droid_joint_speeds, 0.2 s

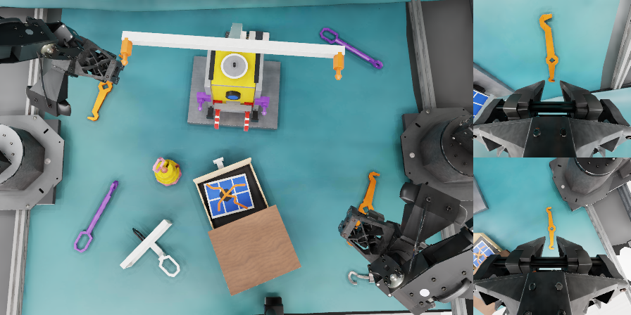R joints 42 3 25 -10 89 163, -142 -265 121, 45 -22 -87, -45 -89 -1, 26. L joints 43 -13 52 9 36 153, 202 279 60, 24 -11 -96, 44 90 0, 35. Camera -150 0 778, 20 -1 -98, -2 -100 0

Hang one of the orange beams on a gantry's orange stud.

[0.00, 0.00, 0.00, 0.00, 0.00, 0.00, 0.59, 0.00, 0.04, 0.01, 0.01, -0.05, -0.02, 0.42]
